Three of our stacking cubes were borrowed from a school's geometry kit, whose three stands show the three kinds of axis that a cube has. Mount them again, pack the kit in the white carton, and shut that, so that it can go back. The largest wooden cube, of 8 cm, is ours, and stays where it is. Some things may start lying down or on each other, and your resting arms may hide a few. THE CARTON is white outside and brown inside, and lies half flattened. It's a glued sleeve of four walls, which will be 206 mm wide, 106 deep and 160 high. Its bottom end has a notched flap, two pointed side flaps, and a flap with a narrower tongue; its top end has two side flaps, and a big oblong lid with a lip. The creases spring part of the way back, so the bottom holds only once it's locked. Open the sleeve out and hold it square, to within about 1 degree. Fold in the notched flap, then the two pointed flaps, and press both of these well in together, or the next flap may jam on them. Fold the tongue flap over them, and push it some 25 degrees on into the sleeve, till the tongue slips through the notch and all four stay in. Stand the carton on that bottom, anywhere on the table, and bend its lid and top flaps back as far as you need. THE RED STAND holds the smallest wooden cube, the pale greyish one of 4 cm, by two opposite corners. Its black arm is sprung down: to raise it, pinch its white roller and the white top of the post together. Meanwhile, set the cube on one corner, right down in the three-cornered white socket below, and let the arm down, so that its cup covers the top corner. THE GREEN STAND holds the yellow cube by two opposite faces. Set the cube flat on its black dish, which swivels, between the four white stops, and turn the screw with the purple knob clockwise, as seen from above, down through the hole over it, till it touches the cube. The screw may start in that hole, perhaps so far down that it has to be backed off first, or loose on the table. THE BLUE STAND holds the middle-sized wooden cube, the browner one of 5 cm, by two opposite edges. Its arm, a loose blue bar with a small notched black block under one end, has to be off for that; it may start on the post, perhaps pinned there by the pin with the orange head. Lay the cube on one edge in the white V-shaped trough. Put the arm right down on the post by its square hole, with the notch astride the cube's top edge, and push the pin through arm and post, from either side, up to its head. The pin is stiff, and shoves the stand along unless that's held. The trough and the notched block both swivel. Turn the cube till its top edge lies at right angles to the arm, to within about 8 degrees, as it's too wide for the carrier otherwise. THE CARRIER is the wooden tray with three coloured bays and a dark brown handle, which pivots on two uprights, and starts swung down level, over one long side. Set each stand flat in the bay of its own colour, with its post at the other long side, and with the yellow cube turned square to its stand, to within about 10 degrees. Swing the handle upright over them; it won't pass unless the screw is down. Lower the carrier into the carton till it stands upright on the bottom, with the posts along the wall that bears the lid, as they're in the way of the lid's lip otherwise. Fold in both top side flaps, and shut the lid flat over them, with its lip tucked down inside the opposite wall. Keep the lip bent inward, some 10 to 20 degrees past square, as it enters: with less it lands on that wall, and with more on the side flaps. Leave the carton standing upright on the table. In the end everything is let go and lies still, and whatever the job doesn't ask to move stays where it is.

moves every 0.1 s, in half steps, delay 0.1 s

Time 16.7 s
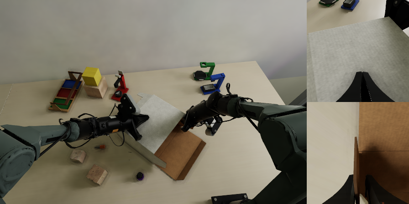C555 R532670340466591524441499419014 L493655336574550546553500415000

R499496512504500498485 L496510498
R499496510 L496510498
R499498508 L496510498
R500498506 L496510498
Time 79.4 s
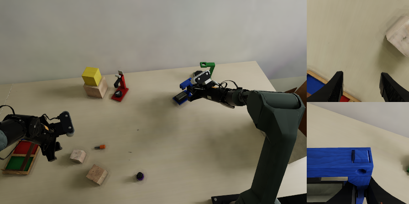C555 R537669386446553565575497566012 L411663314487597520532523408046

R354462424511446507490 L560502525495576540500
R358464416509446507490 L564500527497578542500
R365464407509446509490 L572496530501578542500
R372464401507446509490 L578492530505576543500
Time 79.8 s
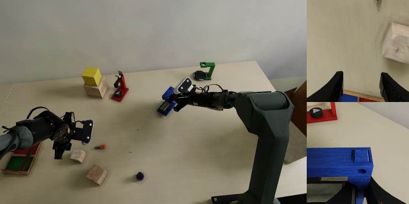C555 R514669371430553547554497584012 L421662318476593527483523404046

R380464394507446511490 L586488529507576541500
R387466388505446510490 L592486530509576541500
R396466379505446510490 L602484526513576539500
R402468376503446510490 L610482523517576538500
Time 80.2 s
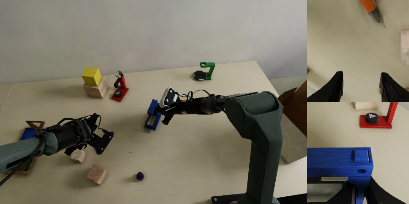C555 R496669353419553525529498596012 L437660323472586543439519423046

R426480402503458510490 L623478514521576536500
R447494431503470512490 L632476509523576534500
R471502465503482510490 L641474497525578532500
R485508487503490510490 L647472488528578530500
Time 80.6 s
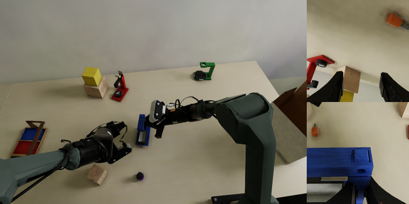C555 R487671339416553510511498599012 L455657324480576561412514454046

R490496499503496510490 L657470471530578529500
R494494503501498508490 L664468457532578525500
R496494504500500506490 L611478469521552516500
R498494504 L555490486511524509500
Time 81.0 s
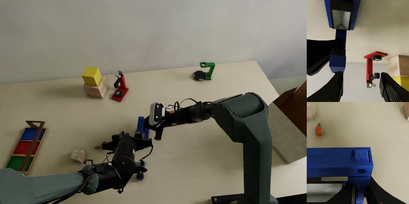C555 R486672338414550509509497600012 L483652318505563577400503503046

R498494504 L516498499506506504500
R498494502 L504502502
R498494502
R498494502
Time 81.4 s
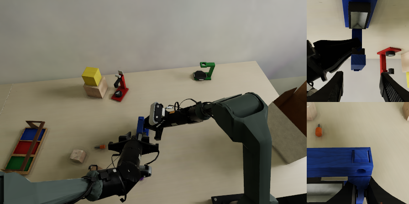C555 R485672338414550509509497600012 L484652318506562578400503505046

R498494502
R498494502
R498494502
R498494500
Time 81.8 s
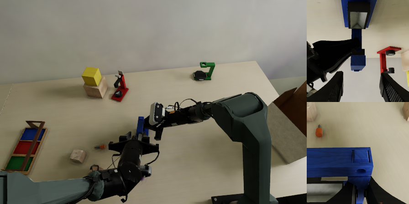C555 R485672338413549509509498600012 L485652318505562579400501505046

R498494500
R498496500
R498496502
R500496502
R500496502
R498496500
R498496500
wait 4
L501508514498502500500
L504518530
L507524537498504498500
L505526537496504496500
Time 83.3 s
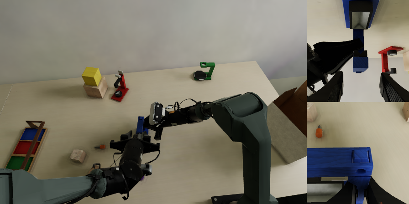C555 R485671338413549509509498600012 L485653320505562579400501506046

L506522531496504496500
L504516520496504496500
L505512516
L503512516
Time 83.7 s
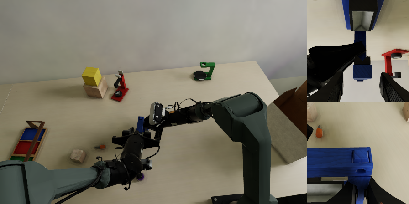C555 R485671338413549509509498600012 L486657325508562578400502508046

L503512516
L503512516496502498500
L503512516
L501514516
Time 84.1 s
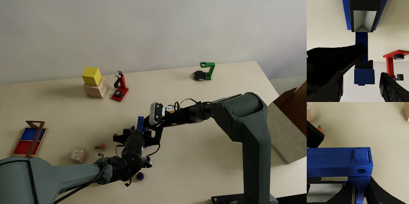C555 R485671338413549509509498600012 L487658328508562578400502509046

L501510512
L500506506
L500504504
L500504502
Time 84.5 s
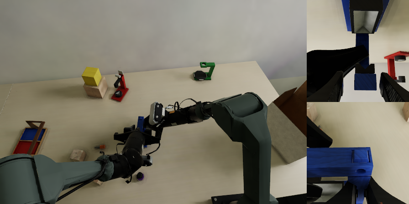C555 R485671338413549509509497600012 L487659329509563578400502509046

L500504502498502498464
L500502502498502498464
L498502502498502498478
L500502498498502500489
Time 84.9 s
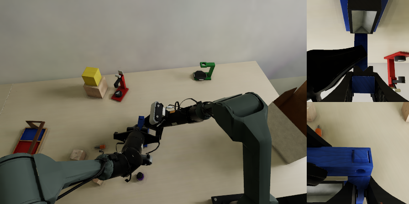C555 R485671339413549509509497600012 L486659330509563577400503509021

L500502496498502500489
L500502496498502500489
L500502496
hold
L500502496
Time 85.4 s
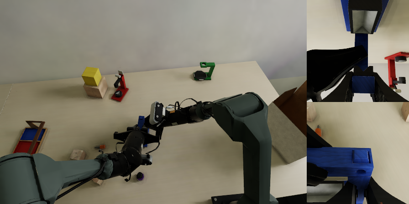C555 R486671339413549509509497600012 L486659330510563577401504509021

hold
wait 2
L500494500
L498486500496500502490
L498474500
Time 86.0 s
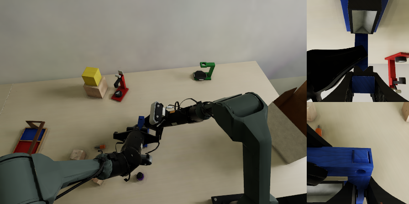C555 R485671339413549509509497600012 L486659329510564576401503510021

L500462502
R504502502 L502452504
R506506504 L503444506
R508510505 L505452508
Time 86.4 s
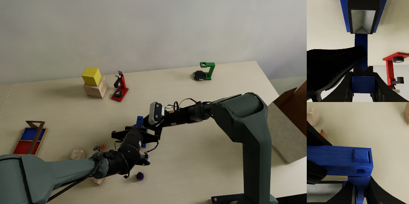C555 R484669337412546507508499600012 L485657328508567574400502510021

R510516505 L507458509506498497490
R509518507503502492490 L509462511506498495490
R509518507502502494490 L509462511506498495490
R509518507502502494490 L509462511506498495490
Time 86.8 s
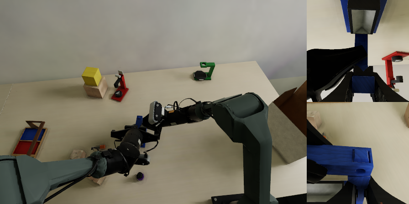C555 R483668337411546507507499600012 L485656328508568573400501510021

R510516505502500494490 L509462511508498495490
R510516505502500494490 L509466511509498493490
R510518505502500494490 L509468509506498495490
R512522503503502492490 L509474507506500495490
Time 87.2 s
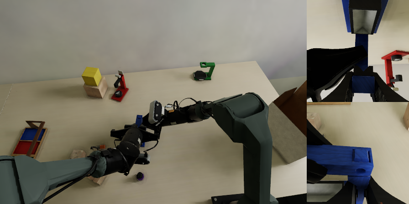C555 R483667338411544507507498600012 L485655329508567574400502509021

R512526501501502492490 L509478507506500497490
R512530499499502490490 L508484505
R512534497497502490490 L508488503
R512536497497500490490 L508490501
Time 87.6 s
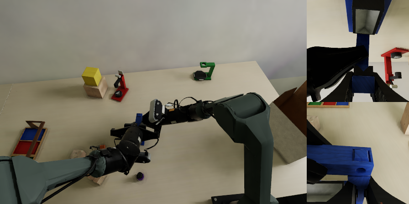C555 R483666339410543508508497600012 L485653329508566575400502508021

R512536495497500490490 L506492500
R512538495497502488490 L506492500
R512540495495502488490 L506494500
R513540493495502488490 L506496498
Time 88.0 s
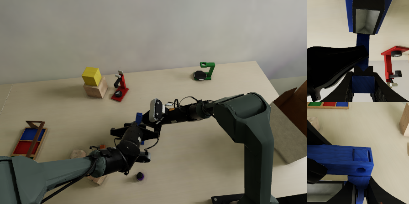C555 R483665339410542509508496600012 L485653330507565575400502508021

R513542493495502488490 L506498498
R513542493495502488490 L506498498
R513542493495502488490 L506498498
R513542493495502488490 L506498498
R513544493493502487490 L506510498
R513544491493502487490 L506522498502502498490
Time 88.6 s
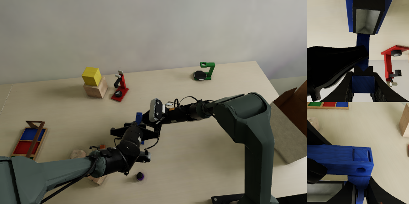C555 R483665339410542509508495600012 L485652330507565576400502508021

R511544491493502487490 L504520498
R511544491493502487490 L502528496
R509544489491502487490 L500534494500502502490
R507542487491502489490 L500538494
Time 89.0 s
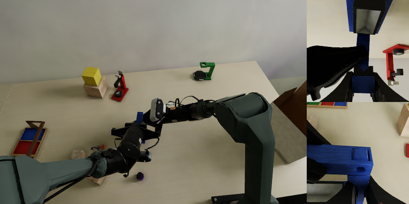C555 R484665340410543510508493599012 L486653330509563577400504508021

R505542486489502489490 L499536492
R503540484487500491490 L497538492498500504490
R503538482487500491490 L497544490
R501536482487500493490 L495546490498500506490
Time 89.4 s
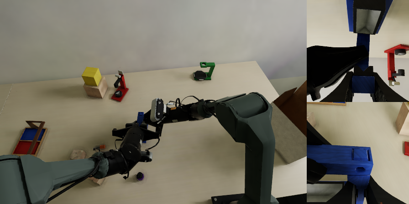C555 R485666341411544511508492599012 L486654331510561579401506508021

R499532482487502493490 L493546489498502506490
R497530482487502493490 L493544489497502508490
R497530482486502495490 L491540489495502508490
R497528482486500495490 L491538489495502510490
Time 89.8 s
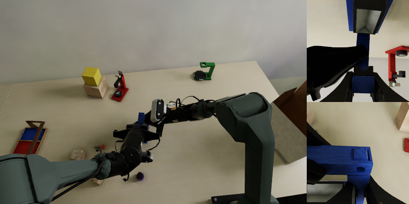C555 R486667341412546511508491599012 L487655331511559580401507508021

R495526482486500495490 L491538487495502510490
R495526482486500497490 L489538487493502509490
R495526482486502497490 L489536489493502511490
R495526482486502497490 L489536489493502511490
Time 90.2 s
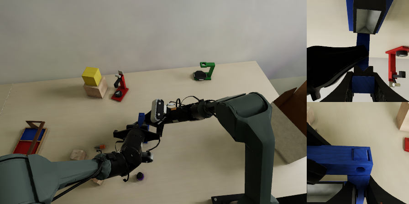C555 R486668341412546511508492599012 L487656331511559580401507508021

R495524482488500497490 L489534489495502510490
R493518483488500497490 L489530491495502510490
R491504485492500501490 L489528493493500507490
R491496489 L490522495496500506490
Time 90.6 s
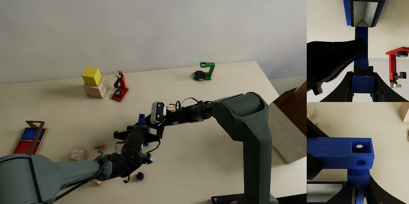C555 R486672340414549510509496599012 L487657330511559580401505509021

R493494491 L490518495496498504490
R493494491 L492518495
R493496491 L492518495
R495496494 L494516496
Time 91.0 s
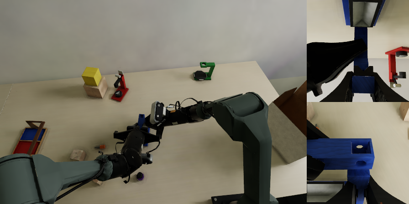C555 R486672340413549510510497599012 L487658330510559580401504509021

R497496494 L494512496
R496496496 L496508496
R498496496 L496506498
R498496498 L496504500
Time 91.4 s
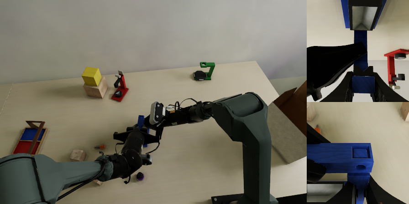C555 R486672339413549509509497600012 L486659330509560579400504509021

hold
hold
R500496500
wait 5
R500502502
R500506502 L496500502
R500508502 L496502500
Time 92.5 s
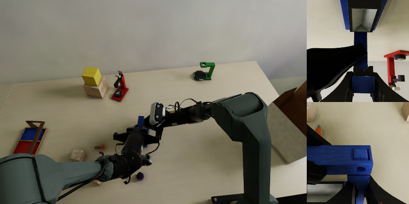C555 R485672339413548509509498600012 L486659329509561579400503509021

R502512502 L494502500
R502512504 L496500500
R504512504 L496498502
R504510504 L496492502
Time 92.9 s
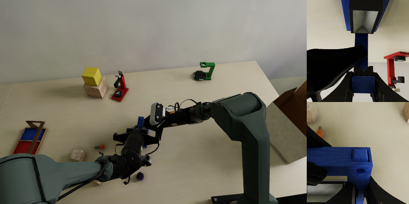C555 R485672338412547508508498600012 L486660329509561578400504509021

R504510504 L496486502
R503510506 L496486502
R503510506 L496480502
R503510506 L496474502
R503510506 L496474504
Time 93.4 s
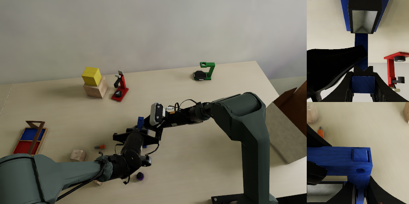C555 R485672338412547508508498600012 L486660329509562578400503509021

R505510506 L498470504
R505510506 L498464506
R505508506 L500464506
R507508507 L500462506
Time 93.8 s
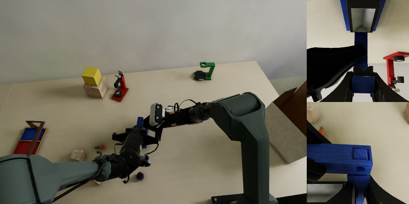C555 R484672338412547508507497600012 L485658328509563577401502510021

R507508509 L500460506504498496490
R507508507 L501462508504498496490
R505508506 L502460506504498496490
R500500500500500500490 L500500500500500500490
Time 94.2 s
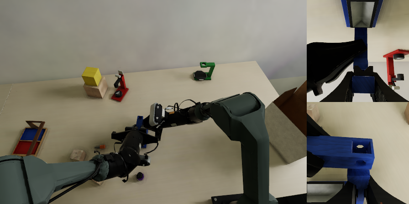C555 R484672338412547508507497600012 L485657328509563577401502510021

R500500500 L500500500
hold
hold
hold
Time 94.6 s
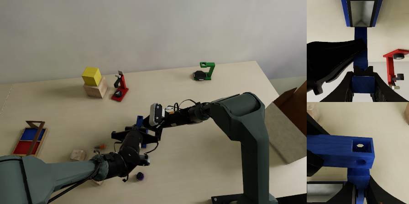C555 R484672338412547508507497600012 L485657328509564577401502510021

L500486500
L500478500
L500468500
L500460500
L502460500
R506502504 L504462502
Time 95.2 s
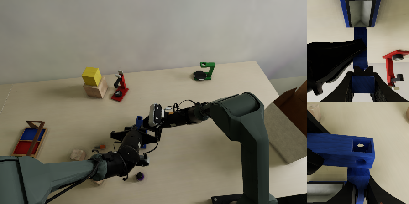C555 R483672337412546507506496600012 L484656328508566575401501510021

R507502507 L475466508506498497490
R507502509 L447466514506498497490
R509502509 L433468515506496498490
R513502513 L419480528504486500490
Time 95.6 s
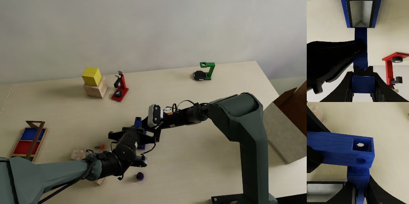C555 R482671336411546505505499600012 L482656327513567573401505513021

R519504516502504498490 L402494542502472504490
R521506516504504496490 L404496542502468506490
R521504512506502497490 L385508551497454510490
R523504510506502497490 L363522561493442511490
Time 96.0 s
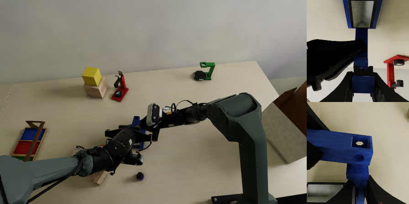C555 R481671337411546507508500600012 L481656328517569570401510514021

R522504506506500497490 L365522555495444514490
R520504496504496496490 L362524549497446516490
R519504488504494496490 L360524541500448520490
R519504486504494498490 L362524539500450522490
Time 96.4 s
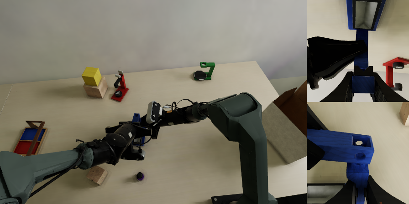C555 R482671340412546510511499599012 L481655331517571568401513511021

R519504486504492498490 L361524537500450522490
R519504486504492498490 L361524537500450522490
R517504485504492498490 L361524537500450522490
R519504484504492498490 L361524535500450522490
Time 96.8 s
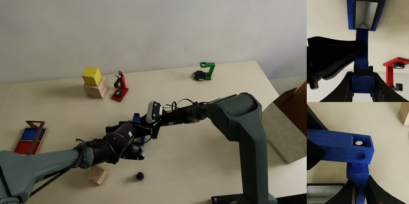C555 R482671340412546511511499599012 L481655331517571568401513511021

R519504484504492498490 L361524535500450522490
R519506484504492498490 L361524535502450522490
R517504483504492498490 L361524535502450522490
R517504483504492498490 L361524535500450522490
R519504484504492498490 L361524535500450522490
R519504484504492498490 L361524535502450522490
R517504483504492498490 L361524535502450522490
R517504483504492498490 L500500500500500500490
R517504483504492498490
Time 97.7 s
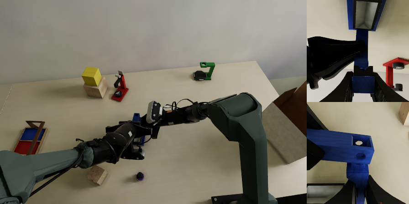C555 R482671340412546511511499599012 L481655331517571568401513511022

R517506483502492498490 L488504505
R513504483502494498490 L484504505500494502490
R513504483502494498490 L481504507500494504490
R511504487502494498490 L481504507500492504490
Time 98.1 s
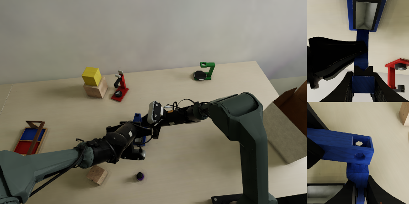C555 R483671340412546510510498599012 L482656331518571568402514512022

R509502487502494498490 L481502507502494504490
R509502487502494498490 L481502507502494504490
R511504487502494498517 L484502505502494504490
R511504487502494498517 L484504505500494504490
R509502487502494498512 L488506505507494507490
R498492496 L508508497513500507490
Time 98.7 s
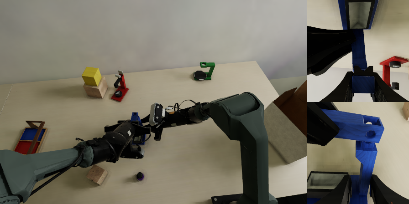C555 R485673339413548509508497600027 L479656332514571569401512508022

R492488497 L521510494519502508490
R492486501 L527512490521506510490
R492486501 L531512488521508510490
R492486501 L531512486519508510490
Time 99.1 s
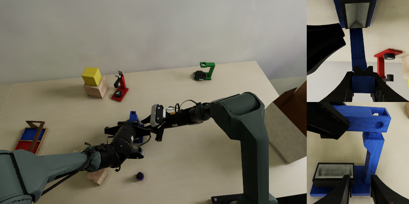C555 R486674338413549508507497600027 L479657334506562578400503506022

R494488502 L527510486512506505490
R496490504 L525508486504506500490
R498494504 L525500488500508496490
R498496504 L527494488500510496490
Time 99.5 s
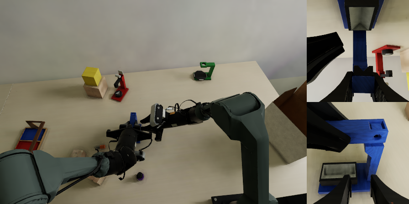C555 R485673338412547508507497600027 L478659333503558581400498504022

R498498504 L529494488500510496490
L529494488500510496490
L525494490498508496490
L519496493498506496490
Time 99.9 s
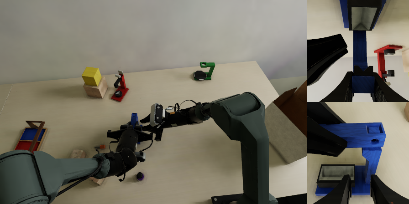C555 R485673338412547508507497600027 L480659333504558582400498506022

L514496497498504496490
L510494499
L508494501
L506494500
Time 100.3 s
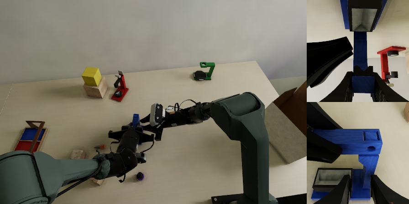C555 R485672338412547508507497600027 L481659332506558581400499508022

L504494500
L504496502
L502496502
hold
